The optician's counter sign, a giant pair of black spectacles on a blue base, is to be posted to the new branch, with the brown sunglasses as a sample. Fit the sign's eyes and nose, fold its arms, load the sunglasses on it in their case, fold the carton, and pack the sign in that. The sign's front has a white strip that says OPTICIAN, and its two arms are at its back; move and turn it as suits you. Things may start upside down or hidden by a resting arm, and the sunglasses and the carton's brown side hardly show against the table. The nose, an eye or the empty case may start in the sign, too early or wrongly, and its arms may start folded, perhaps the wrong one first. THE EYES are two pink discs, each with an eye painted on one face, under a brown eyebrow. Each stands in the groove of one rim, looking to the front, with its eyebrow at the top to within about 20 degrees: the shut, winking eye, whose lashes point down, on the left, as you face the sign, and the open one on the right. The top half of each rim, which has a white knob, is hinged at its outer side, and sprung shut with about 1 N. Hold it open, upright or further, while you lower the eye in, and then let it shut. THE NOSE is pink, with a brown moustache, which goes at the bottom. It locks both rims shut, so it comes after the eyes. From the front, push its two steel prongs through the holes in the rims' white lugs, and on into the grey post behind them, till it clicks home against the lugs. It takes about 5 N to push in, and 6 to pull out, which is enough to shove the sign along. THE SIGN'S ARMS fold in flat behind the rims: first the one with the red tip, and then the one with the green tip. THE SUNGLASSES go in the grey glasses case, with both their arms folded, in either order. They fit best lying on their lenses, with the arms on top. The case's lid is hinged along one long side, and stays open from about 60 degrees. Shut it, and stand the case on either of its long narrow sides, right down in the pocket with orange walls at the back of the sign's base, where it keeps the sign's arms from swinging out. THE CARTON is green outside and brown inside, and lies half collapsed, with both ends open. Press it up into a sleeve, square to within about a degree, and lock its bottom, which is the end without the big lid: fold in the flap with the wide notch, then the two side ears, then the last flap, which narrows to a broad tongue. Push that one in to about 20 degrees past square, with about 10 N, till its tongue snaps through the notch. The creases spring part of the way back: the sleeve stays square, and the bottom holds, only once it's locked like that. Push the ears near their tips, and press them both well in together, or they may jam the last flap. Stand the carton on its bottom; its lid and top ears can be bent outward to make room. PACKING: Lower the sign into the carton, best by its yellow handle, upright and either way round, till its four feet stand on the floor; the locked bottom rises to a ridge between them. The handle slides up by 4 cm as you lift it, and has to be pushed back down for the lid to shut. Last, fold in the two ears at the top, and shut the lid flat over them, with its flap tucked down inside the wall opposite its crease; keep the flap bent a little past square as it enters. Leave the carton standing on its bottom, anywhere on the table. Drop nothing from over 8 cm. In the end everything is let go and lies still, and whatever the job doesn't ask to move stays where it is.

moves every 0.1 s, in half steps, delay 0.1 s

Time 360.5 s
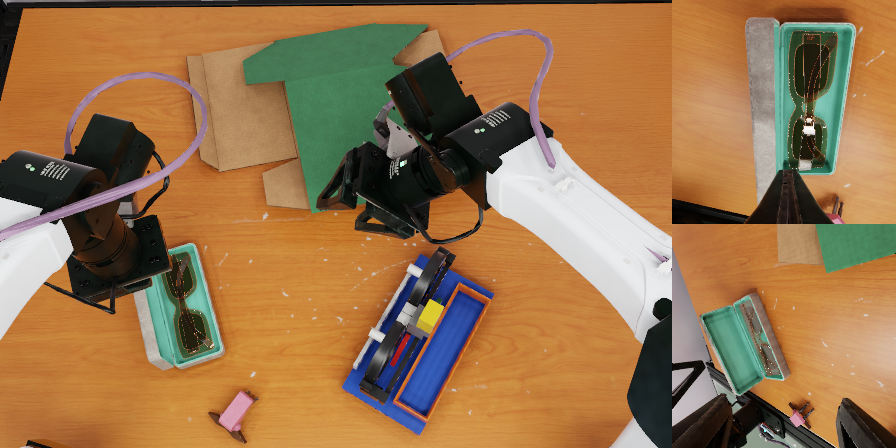C567 R500673325433575500573566483056 L440682306502600502594498534000

L444538478496508500500
L463556484496510500500
L489574491496508500500
L508576508501506498500
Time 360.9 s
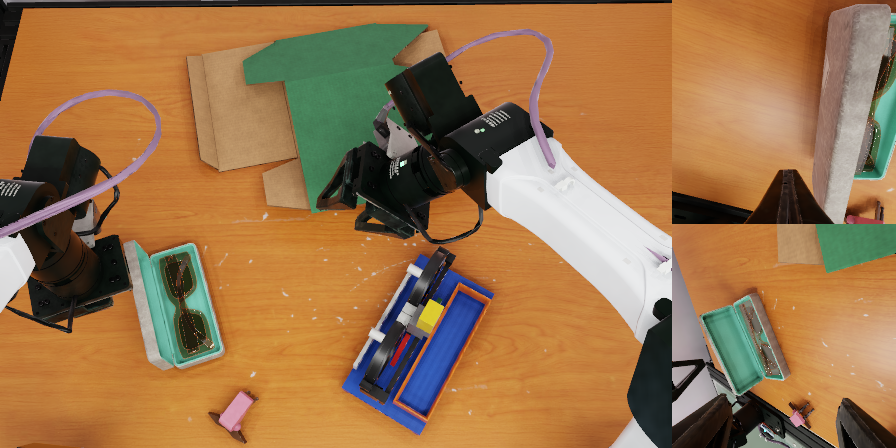C567 R500673325433575500573566483056 L431686301501600498594500534000

L541558527505504498500
L564542537505504498500
L586532543
L591526542503494497500
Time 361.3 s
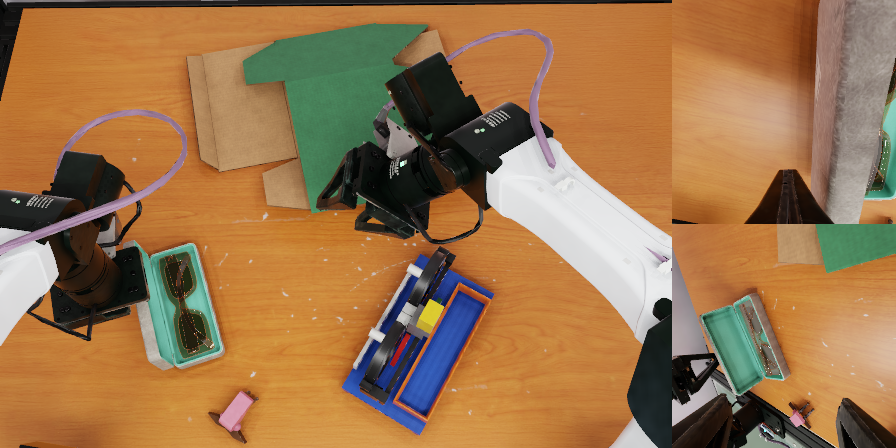C567 R500673325433575500573566483056 L435694302501600498596500529000

L580500542505490498514
L568478539508488497509
L551474518518488499523
L535482491524488504515
